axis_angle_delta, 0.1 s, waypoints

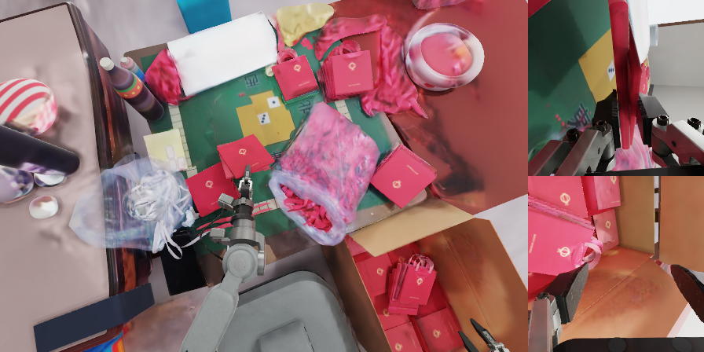R -89 -520 131, 73 -13 -67, 66 -12 74, 79. L 549 -97 118, 85 -36 -39, 36 -15 92, 13. Camera 365 -84 859, 19 -7 -98, -34 -94 0

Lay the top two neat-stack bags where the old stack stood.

right position: 0.0 0.0 0.0; rotation: 0.10 -0.74 -0.67 0.3; gripper: 8.0
left position: 2.8 -3.7 0.0; rotation: 0.39 0.82 -0.42 5.0; gripper: 0.0
